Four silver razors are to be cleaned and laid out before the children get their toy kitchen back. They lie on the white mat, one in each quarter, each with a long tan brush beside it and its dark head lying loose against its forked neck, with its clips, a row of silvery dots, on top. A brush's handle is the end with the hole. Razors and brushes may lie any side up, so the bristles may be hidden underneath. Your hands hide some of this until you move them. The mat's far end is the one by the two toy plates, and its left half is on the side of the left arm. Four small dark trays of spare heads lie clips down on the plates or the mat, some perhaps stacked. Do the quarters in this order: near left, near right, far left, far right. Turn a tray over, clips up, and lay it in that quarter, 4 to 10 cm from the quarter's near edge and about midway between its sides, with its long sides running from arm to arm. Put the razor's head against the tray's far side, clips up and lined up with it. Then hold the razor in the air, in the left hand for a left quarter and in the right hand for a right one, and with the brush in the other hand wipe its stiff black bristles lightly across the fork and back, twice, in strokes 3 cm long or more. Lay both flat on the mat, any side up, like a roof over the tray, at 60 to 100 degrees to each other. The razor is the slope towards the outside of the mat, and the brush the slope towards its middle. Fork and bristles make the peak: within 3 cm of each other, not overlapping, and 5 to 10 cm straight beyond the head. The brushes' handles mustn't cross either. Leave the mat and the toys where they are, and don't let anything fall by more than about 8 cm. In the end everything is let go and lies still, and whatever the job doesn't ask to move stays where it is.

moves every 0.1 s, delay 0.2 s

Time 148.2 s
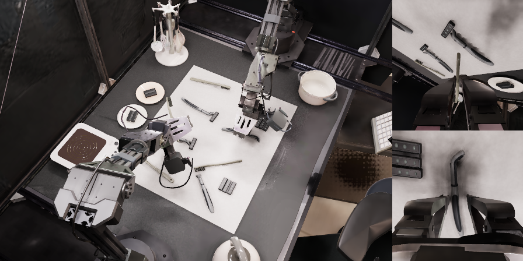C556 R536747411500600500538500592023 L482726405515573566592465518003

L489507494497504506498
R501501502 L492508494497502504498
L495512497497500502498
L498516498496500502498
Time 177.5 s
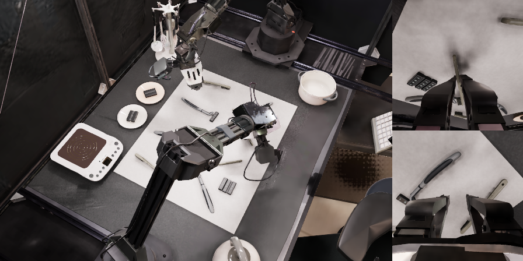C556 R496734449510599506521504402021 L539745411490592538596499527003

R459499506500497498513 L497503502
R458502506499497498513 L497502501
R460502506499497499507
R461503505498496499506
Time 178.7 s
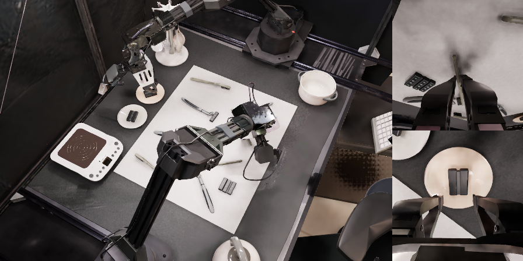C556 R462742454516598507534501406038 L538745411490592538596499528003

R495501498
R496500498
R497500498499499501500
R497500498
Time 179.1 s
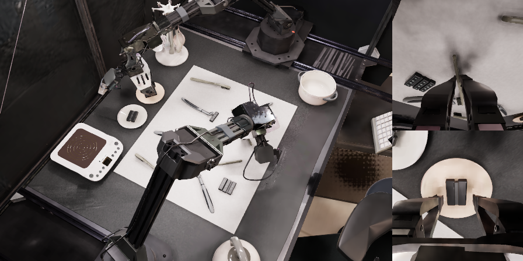C556 R461746454517598507535500406038 L538745411490592538596499528003

R497501498500499500500
R497500497
R499499498
R499499498
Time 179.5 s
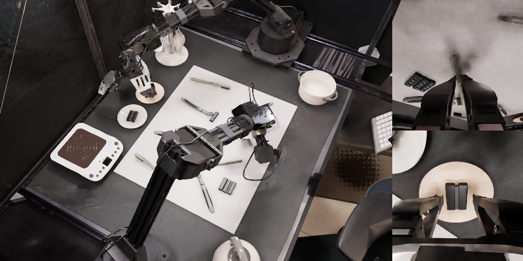C556 R460747454518598507536500407038 L538745411490592538596499528003

R499499498
R500498498
R499498498
R499498498
R499498498
R500499498
R499498498
hold
hold
R500498498
hold
R499498498
R500498498
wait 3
R499498498
R500500498
hold
hold
R500498499499500500461 L501500500500500500514
R500499499499500500461 L500500501500500500513
R501499497499500500474 L501500500500500500509
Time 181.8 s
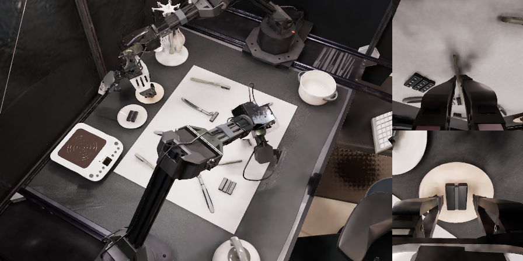C556 R459747454518598507536501407027 L538746411490592537596500528005

R501499497499500500474
R502499497499500500474
R502499497
R502499497 L502490501502501498500
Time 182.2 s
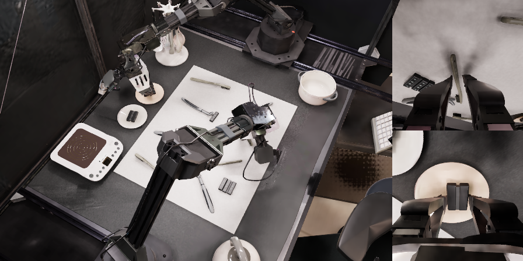C556 R459747454518598507536500407027 L538746411489592537596500528014

R502499497 L504479502504501496500
R500490495498499502490 L504470502506500490500
R496480494497499505490 L504464501508499484500
R500475485493500510490 L500466500508496481500
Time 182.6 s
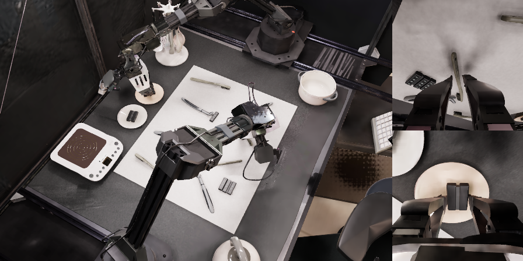C556 R459747454517598506536500407027 L539742411493591540596496527014

R505470478490500515490 L497467499507494479500
R516473472487502518490 L495470497506493479500
R524476468485503518490 L495471496506492479500
R530479470484505517490 L495471495506492479500
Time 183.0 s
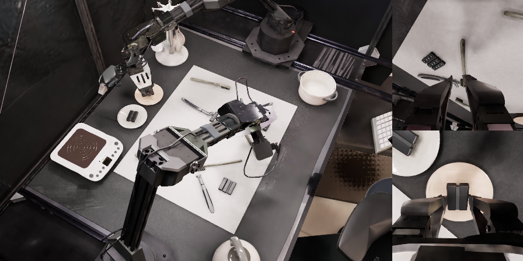C556 R460742448503600496535496407027 L539732411511587547591471531014

R533481473484506517490 L495471495506493479500
R534483475483506516490 L494474495506492478500
R536484476483505516490 L494476495505492478500
R536484476483505515490 L494481495505492478500
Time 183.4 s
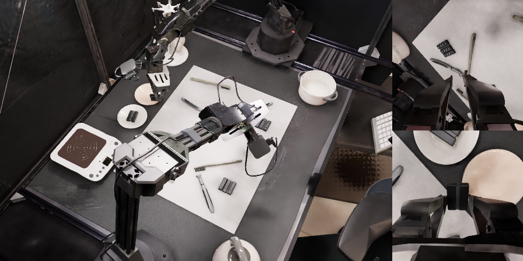C556 R470737438481596478532484406027 L537724409527579555577448536014

R537486476482504514490 L493486494503491478500
R525490485488503509490 L495491497502494485500
R525491486488503509490 L495493496502494485500
R530492484486503510490 L494493495501493482500
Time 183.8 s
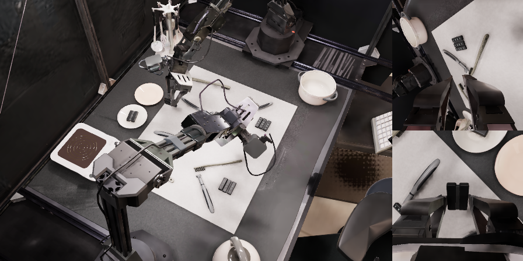C556 R481733430464585461531471409027 L535719407539568561560430540014

R523493487489502507490 L495494497502495487500
R527493485488501507490 L494494496501495486500
R530493485486502509490 L493494495501493482500
R536492480483501511490 L492493494501492479500
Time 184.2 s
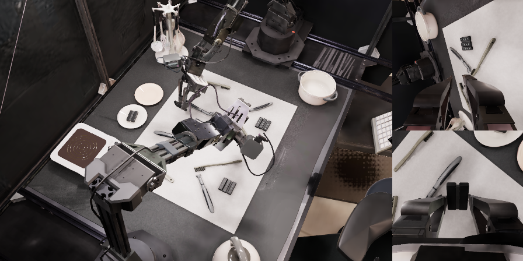C556 R488731425454574451531461413027 L533717406546561565545421542014

R539492478482500510490 L491492494501491478500
R539496480483499509490 L491492494501491478500
R539499482484498509490 L491492494501492479500
R540500482485497509490 L491496493500493480500
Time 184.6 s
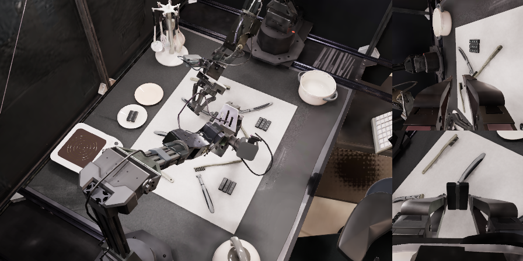C556 R500727418445555437536447423027 L531715404553547570520412544014

R539500482485497508490 L489500493499493480500
R539500482484496508490 L490500493499493480500
R539500483484496508490 L490501493499493481500
R537503482485496507490 L490505493498493481520
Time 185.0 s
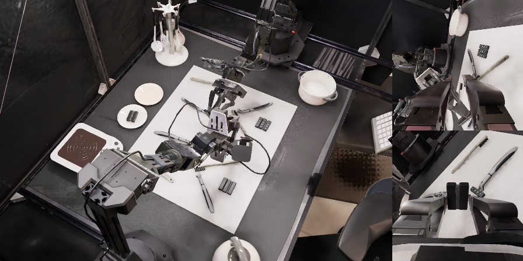C556 R512724410441533426545437437027 L528713402557533575494410544014

R537505481486495506490 L489512493497493482519
R525515483491497502490 L489518492496494484524
R514521483496498500490 L489521492495494485515
R504515489 L491522493495495487518
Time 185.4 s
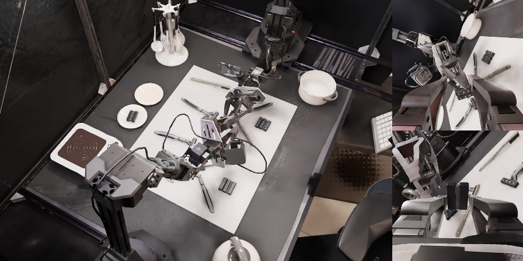C556 R524724403443514419552431451026 L525715400558522579471415544038

R502508494 L492522493495496489511
R502504497 L493519493495497492506
R503504498 L494516494496497493500
R502504499 L495516495497497493500
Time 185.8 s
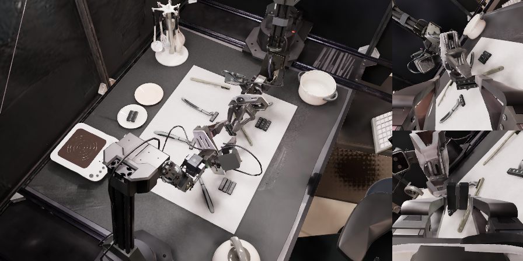C556 R524727401443513419552430452026 L523721398557517581457422547055

R502503499 L495517495497497493500
R503503499 L500514499497499495500
R502502499 L504510502498500498500
R502501499 L505508505
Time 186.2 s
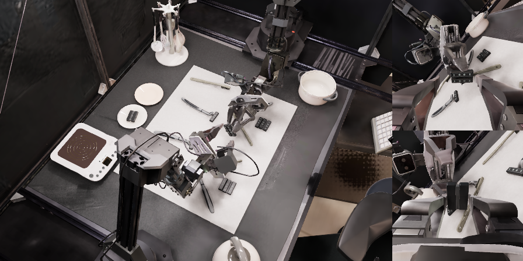C556 R524728401443513419552430452026 L521725398555515582450427547055

L506504505
L506503505500500498500
L506503505
L507503506
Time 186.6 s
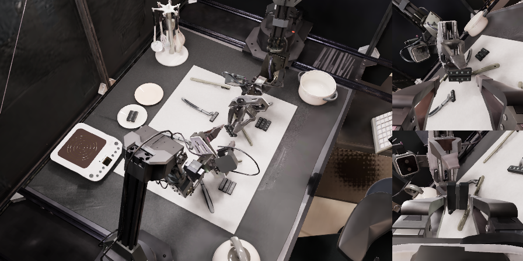C556 R525728400443514419552430452026 L523727400555515582449428547055

L506503506
L505502503
L504501501
L502502500
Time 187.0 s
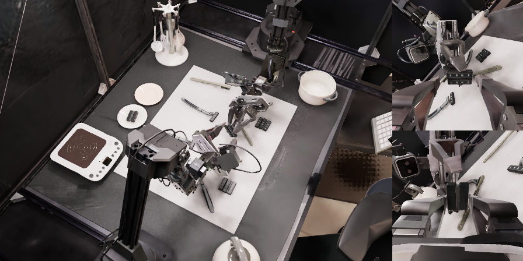C556 R525728400443514419552430452026 L524727402555515582449428547055

L502501499
L502501499
L502501499
hold
hold
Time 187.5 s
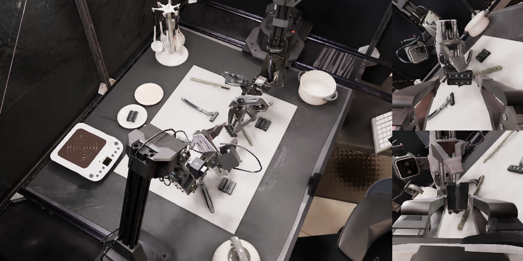C556 R525728400443514419552430452027 L524728402555515582449428547055

hold
hold
hold
L500500500501500500460
L500501500500500500460
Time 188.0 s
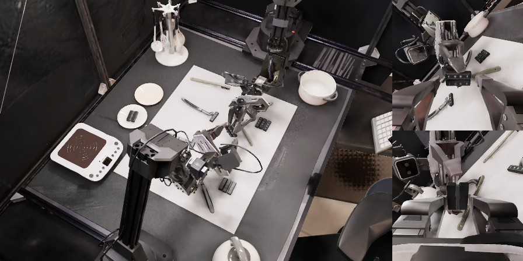C556 R525728400443514419552430452027 L525728402555515582449429548055

L500500500500500500460
L500500500500500500461
L499499501500500500461
L499500501500500500461
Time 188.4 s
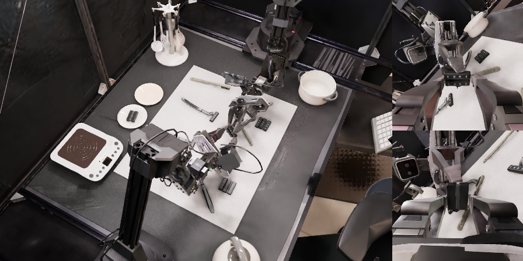C556 R525728400443514419552430452027 L525728402556515582449429548040

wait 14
R500499500500500500516
R500500501500500500516
R500499500500500500513
L499501498
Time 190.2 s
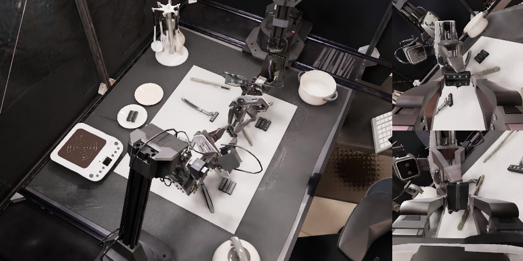C556 R525728400444514419552430452039 L525727402556514582448429547040

L499501498
L498501499
L499501498
R506501508502499499500 L492505490496500503490
R512502516504497498500 L486510482492500505490
R518505522509495495500 L479507482490500511490
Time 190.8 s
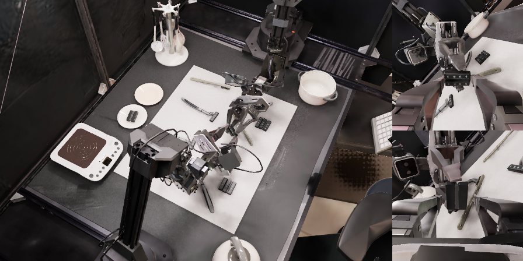C556 R525728401444514419552430452041 L525728401556516582449429548040

R522511525514493491500 L475504485490500516490
R518504517516491488500 L471499488491500519490
R512496510516490487500 L471497489492501521490
R505486506516491489500 L473495493493502520490
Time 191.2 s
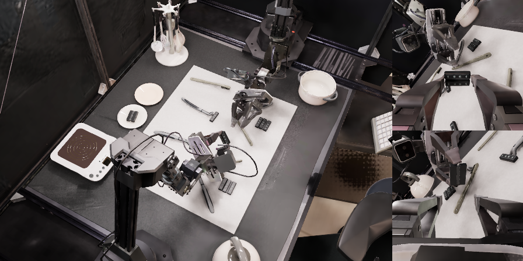C556 R532730407453530417550432447041 L517729396552534579461428557040

R500482506516492491500 L476495496495502519490
R500481501514493494500 L477500496494503519490
R498481499513494496500 L478503495493503519490
R498485498513495497500 L478504497493503519490
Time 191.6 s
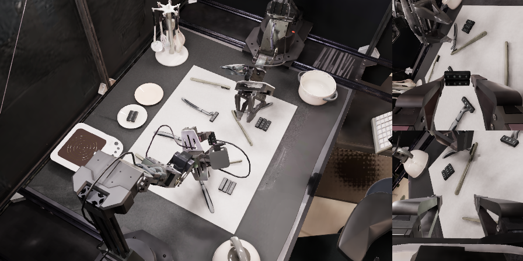C556 R534725409467551421548437439041 L509728394544551574480425564040

R497488499514495498500 L480502498493503519490
R497495500516495499500 L479501499492503519490
R497499500518494500500 L479501499491503518490
R497498500519495500500 L479501500490503518490
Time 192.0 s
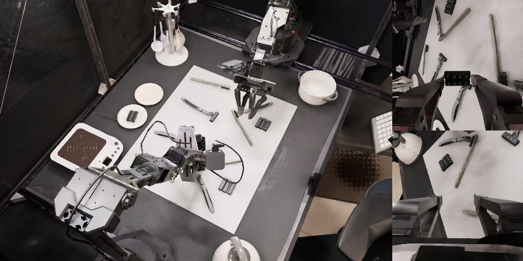C556 R535722409474566429551447432041 L501730391532568566501430571040

R496495500519496501500 L479502500490504519490
R497495499520496502500 L480503500489505520490
R499494498520496502500 L480504500488505520490
R501494498520496502500 L482506501488505518490
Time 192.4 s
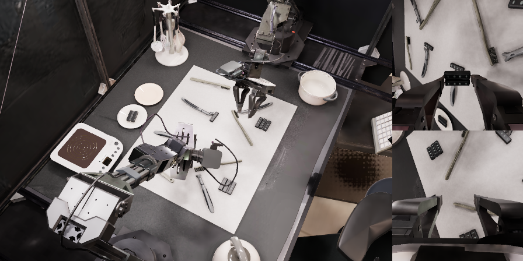C556 R534720410477581445556465425041 L494731390518582555519442580040

R501493498520496503500 L483508501488505517490
R500493498521497504500 L485509501488505516490
R500492497522497505500 L485510501487504516490
R500491496522498505500 L487510502487504515490
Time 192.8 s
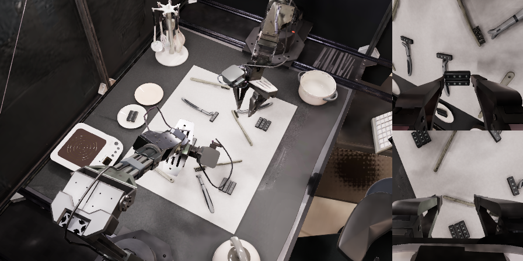C556 R534718411477591467561487422041 L488734389503591541534461585040

R500491497522499506500 L488509502487505515490
R500492496521501507500 L490509503488505513490
R500493496520502507500 L492509504489505512490
R500495495520503507494 L496509505491504509490
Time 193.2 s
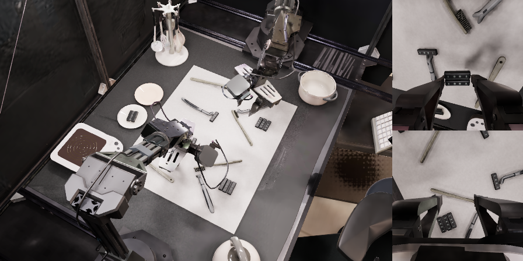C556 R535716411471596492563513423041 L483738388488596526543481588040

R500497495519503507494 L499508506493503506490
R500497496519505507493 L500509505495503504490
R500497498519506508495 L501511504496503503490
R501497498519507509493 L502514503496502503490
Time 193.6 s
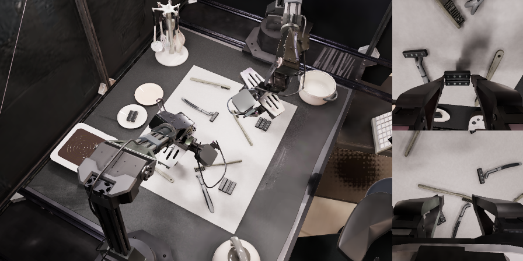C556 R535716410465592517560536428034 L481741389481597518547493588040

R501497498517507509495 L501515503496502503490
R501497498511505506500 L501510503497502502490
R501497497510507507500 L502504503
R500498496513509508500 L502501503
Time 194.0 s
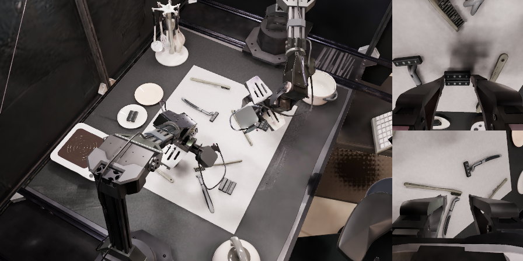C556 R535716410459583539552556435028 L481746389478597513547499588040

R501499494510507507500 L502500502
R501500493505505505500 L502500502
R501500492502504504500 L502500502
R500501492501504504500 L502500502
